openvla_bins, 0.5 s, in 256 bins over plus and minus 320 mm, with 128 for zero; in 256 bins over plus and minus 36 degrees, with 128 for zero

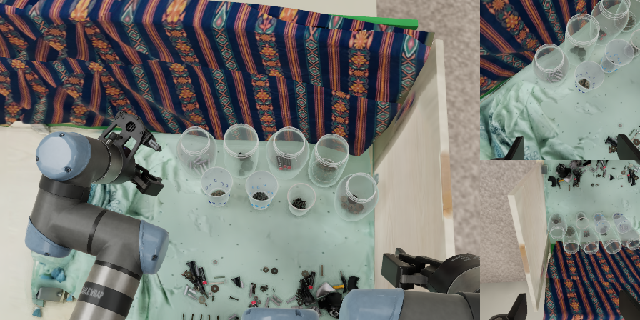R 249 127 751, 3 -10 99, -100 -8 2, 87. L -198 18 1180, 24 8 97, 75 61 -24, 88. Camera 1459, 0 -38 -92

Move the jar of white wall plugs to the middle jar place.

128 128 128 128 128 128 254 145 118 166 131 173 198 255
